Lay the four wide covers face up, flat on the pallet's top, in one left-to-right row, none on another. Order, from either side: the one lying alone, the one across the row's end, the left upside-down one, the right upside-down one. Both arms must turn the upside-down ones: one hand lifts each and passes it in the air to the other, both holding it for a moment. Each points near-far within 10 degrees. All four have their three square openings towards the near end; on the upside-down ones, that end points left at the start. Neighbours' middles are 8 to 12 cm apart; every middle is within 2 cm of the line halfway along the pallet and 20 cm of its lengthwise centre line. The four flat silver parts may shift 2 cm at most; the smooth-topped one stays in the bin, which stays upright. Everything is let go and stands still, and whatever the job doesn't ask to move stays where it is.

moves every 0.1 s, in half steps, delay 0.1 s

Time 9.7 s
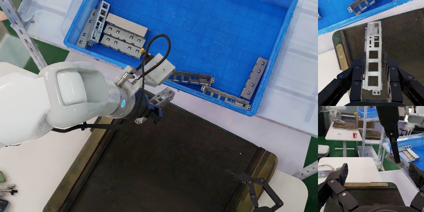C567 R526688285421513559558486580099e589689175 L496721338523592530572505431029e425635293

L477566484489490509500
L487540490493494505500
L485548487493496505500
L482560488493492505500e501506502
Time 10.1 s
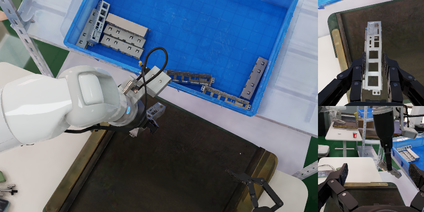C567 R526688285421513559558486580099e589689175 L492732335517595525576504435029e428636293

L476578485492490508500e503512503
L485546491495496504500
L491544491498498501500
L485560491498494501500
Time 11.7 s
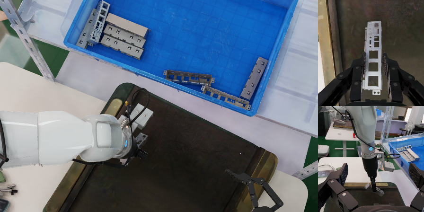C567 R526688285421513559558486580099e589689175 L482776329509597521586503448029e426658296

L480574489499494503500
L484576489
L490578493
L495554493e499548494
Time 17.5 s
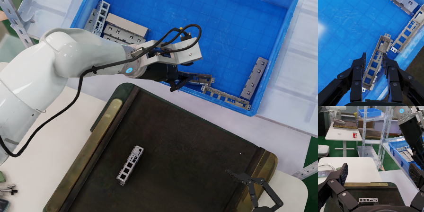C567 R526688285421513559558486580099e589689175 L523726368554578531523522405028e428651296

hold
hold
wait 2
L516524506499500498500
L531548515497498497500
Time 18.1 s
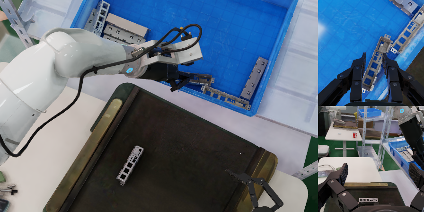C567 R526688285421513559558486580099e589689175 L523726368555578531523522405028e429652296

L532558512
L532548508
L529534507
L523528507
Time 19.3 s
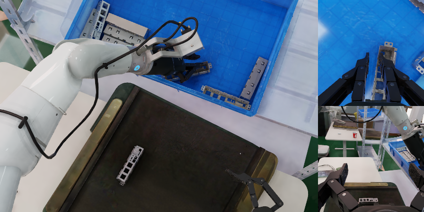C567 R526688285421513559558486580099e589689175 L528736381560571536535517408016e436662295

L485504524500494496485
L491504509499496498487
L498500501500500500494
L495502502
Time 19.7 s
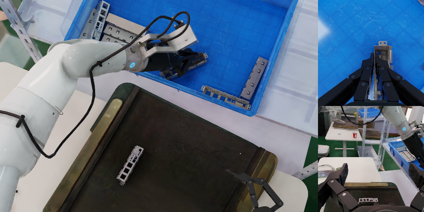C567 R526688285421513559558486580099e589689175 L527737385561569539539516409002e435663295

L495502502
hold
L498480495
L495458493
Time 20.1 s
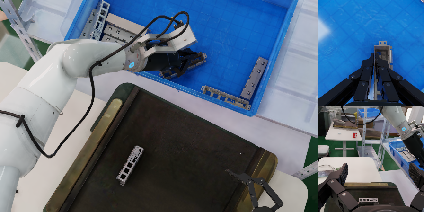C567 R526688285421513559558486580099e589689175 L526737385561569538539516409003e435663295

L489436496
L486430498
L486418493
L487410490
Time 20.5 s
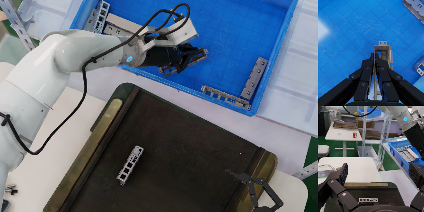C567 R526688285421513559558486580099e589689175 L526725382561570538539515409003e431657296

L490440498
L493476505
L493502503
L495504502
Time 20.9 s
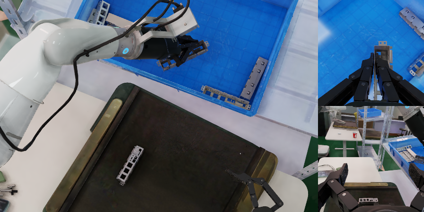C567 R526688285421513559558486580099e589689175 L525716381561569539539516409003e429652296

L495502502
L495502502
L496502502
hold
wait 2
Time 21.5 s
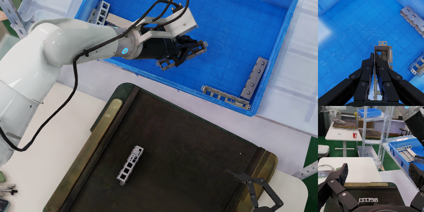C567 R526688285421513559558486580099e589689175 L524716381561569539539516409003e428652296

R491502510494498516481 L493486479491502491499
R486502522487498530481 L487474456481504482499
R479506527484496538471 L479466448475504478499
R480502524486496537482 L479466448475502478499
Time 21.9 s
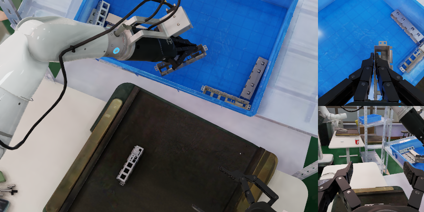C567 R524688288419506558558498581081e588693178 L523713375567567531537506407003e424652296

R480504524486496537482 L481464447475502478499
R481502521486496537490 L480462445475504478499
R481504521486494537493e479530531 L479464448475504478499
R483502521486494537500e479528531 L481464447475504478499
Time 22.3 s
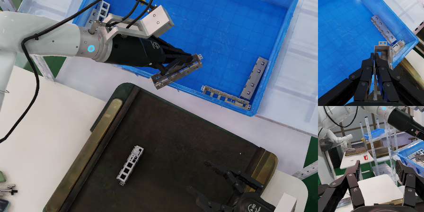C567 R521689292418490556554521582061e583700185 L520706364577561518534485407003e417653296

R484500523484496538500 L483464446475504478499
R483500521486496537500 L483464446477504477499
R483506521486496537500 L483464446477504477499
R483502521484496538500 L481466447476504480499
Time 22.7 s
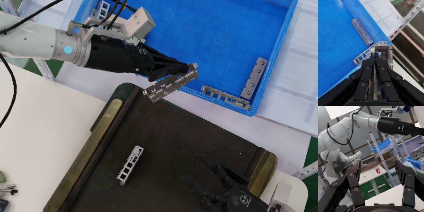C567 R518690297421475556543542580059e577707191 L517699352586551506527465410003e411655295

R483502521484496538500 L482466449475502478499
R486502522486496537500 L485464447477502477499
R485504524486496537500 L480470445477502477499
R482504523486496537500 L481470447476502480499
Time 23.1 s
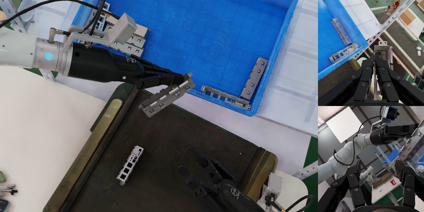C567 R515691301428461557528560575059e570714195 L515691341593537497519447417003e404661294

R489502514493498523500 L486484469486502489499e474518490
R490504513493498518500 L490486474488502488499
R492500517490498522500e482514504 L492480471485502487499
R488502516491498524500 L489482470485500487499
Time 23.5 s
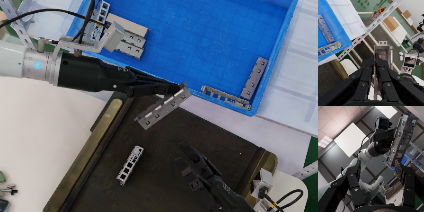C567 R513691305434453559515569571059e563719197 L512687333596527492512436424003e398666292

R492502508495498513500 L494488481491500491499
R494502507496498511500 L494492487494500492499
R495502509494500511500 L496488486492500492499
R491502509495500513500 L496486486492500492499
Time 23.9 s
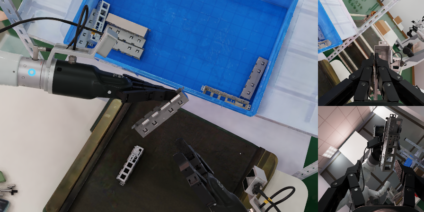C567 R511692307439449561507573568059e560721198 L511685329597521489507430428003e394670290

R494500507496498511500 L495488489495500493499
R497498508498498510500e494502507 L496488491495500493499
R497500508498500510500 L497488488493500494499
R494500507496500511500 L497488488493500494499e483502492
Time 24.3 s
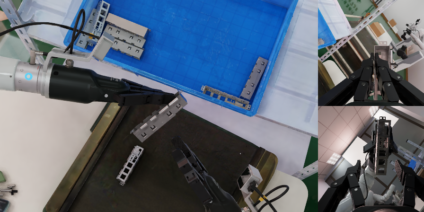C567 R510692308442446562501575566059e558722198 L511683326598516488504427432003e392672288

R495502504496500506500 L497490493496500495499e486498493
hold
L499496503
L501496502
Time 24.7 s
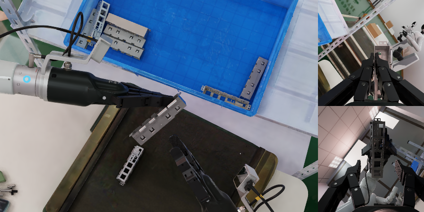C567 R509692309444445563499576565059e556723197 L510682325598514488502425434003e390672288

L501496502
L501496502
hold
hold
hold
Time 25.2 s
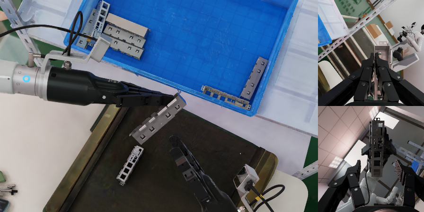C567 R509692309444445563498576565059e556723198 L510682325598514488502425434003e390672288

hold
R483484521500498500494
R463466540499498498494
R458458543499498498491
R464466538500498500494
R479484522500500500488
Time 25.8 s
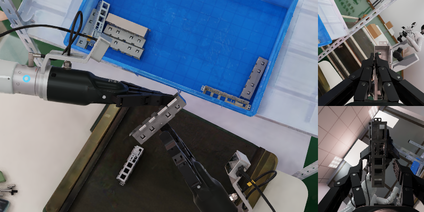C567 R504687316443446563498577564052e556723199 L510682325598514488502425434003e390672288

R490492507502500499488
R498500501500500500488
R501502502500500500488
R500498500500500500488
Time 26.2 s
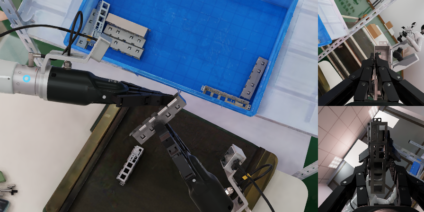C567 R502685317444446562498577564037e555723201 L510682325598514488502425434003e390672288

R500500500500500500488
R500498500500500500488
R500500500500500500488
R500500500500500500488
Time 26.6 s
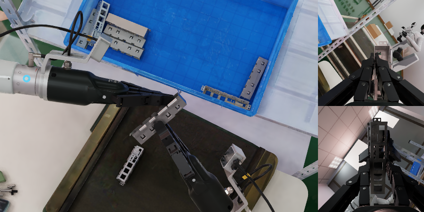C567 R502685317444446562498577564027e555723201 L510682325598514488502425434003e390672288

R500500500500500500494
R500500500500500500494
R500500500500500500494
R500500500500500500504
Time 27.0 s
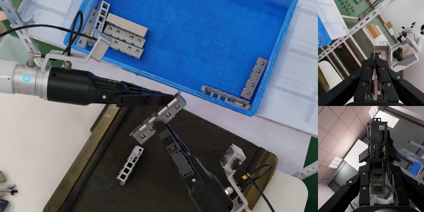C567 R502685318444446562498577564027e555723201 L510681325598514488502425434003e390672288

hold
hold
L500500500500500500517
L500500500500500500517
L500500500500500500514
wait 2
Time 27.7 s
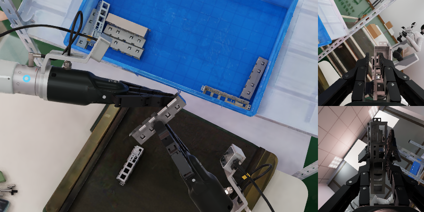C567 R502685317443446562498577564027e555723201 L510681325598514488502425434017e390672288

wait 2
L470496502
L442492506
L451492508
R517522488493500494500 L471496513511500504506
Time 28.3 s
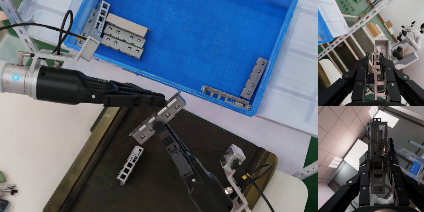C567 R502685317443446562498577564027e556723200 L504681325598514488502425434018e389670288

R534544474485500487500 L476504515519502509506
R530542480488500488500 L484500514512502508505
R522540490484498483500 L506500513515502509508
R517544495475496478500 L520508515523504512507
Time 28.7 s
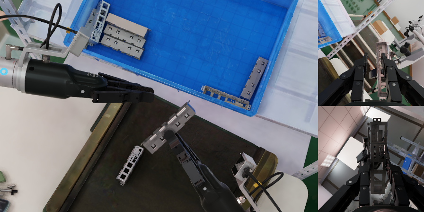C567 R506692314440455566502582558027e563720193 L500682328597520489506432427024e391666289

R531554495470500472500 L524512520528506514511
R527562497470500472500 L526512519526506515508
R525570498472498471500 L526512515526506515510e525460511
R526572499472498471500 L523514518528506514507e520464506
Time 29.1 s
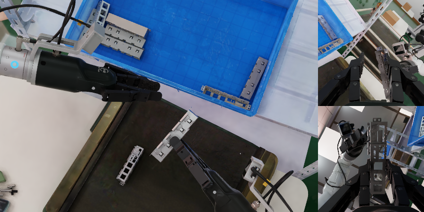C567 R511702313433480571516590540027e576709184 L503686332594532490509447415035e397660292

R524574500472498471500 L517520519526506515508
R522574499474498472500 L517522514524508514505
R517552499485500480500 L512516508517506508500
R515552500485500480500 L511518504514506507500e512490503
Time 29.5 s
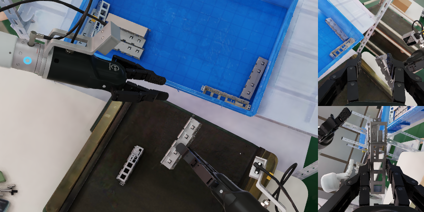C567 R516716313431506572531592523027e585696183 L506690336590542492509464407043e401654293

R513566501478498479500 L506528508519508509500
R516552502483498481500 L506524508515506509500
R515554500483498481500 L509524505515506509500
R515568500480498478500 L508534508520510511500
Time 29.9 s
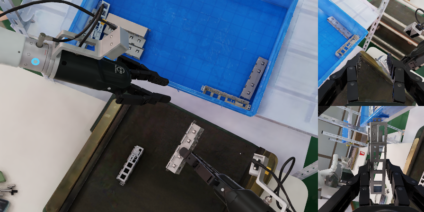C567 R518728312432523569542590511027e589689186 L508695337588548493506475403044e404653294

R514552502485498480500 L504530505517508508500
R513552501483498481500 L511528504515508509500
R513564499478498479500 L511532510519510509500
R509550500483498481500 L510528509515506509500
